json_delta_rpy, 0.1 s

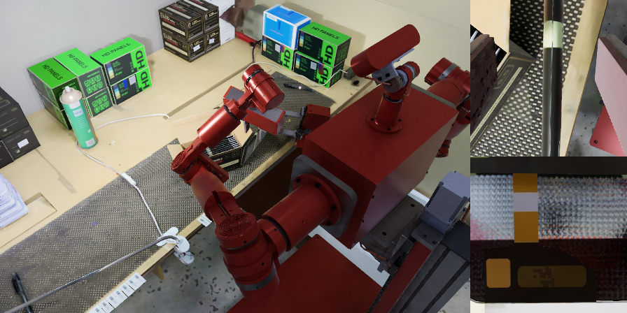R 399 -109 129, 77 63 12, -12 -4 99, 73. L 355 21 186, 24 -28 -93, -93 -33 -14, 41. Camera -249 627 977, 52 -45 -72, -66 -75 0

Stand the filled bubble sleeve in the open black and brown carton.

{"right": {"grip": 0.34}, "left": {"position": {"x": 0.5, "y": 0.6, "z": -1.6}, "grip": 0.41}}
